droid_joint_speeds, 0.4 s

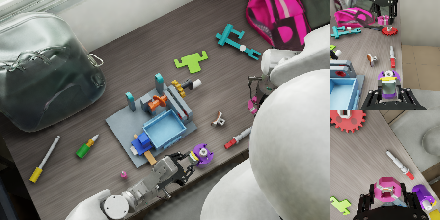R joints 96 59 -132 -125 -81 -55 23, 243 -219 147, -2 1 -100, -81 59 2, 49. L joints -51 52 123 -95 -39 -34 -4, 215 22 111, 11 -93 -34, -99 -12 1, 25. Camera 52 198 1220, 27 -16 -95, -51 -86 0

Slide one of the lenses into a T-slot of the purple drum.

[0.00, 0.00, 0.00, 0.00, 0.00, 0.00, 0.00, 0.92, 0.19, -0.12, -0.11, 0.20, 0.03, -0.20, 0.01, 1.00]
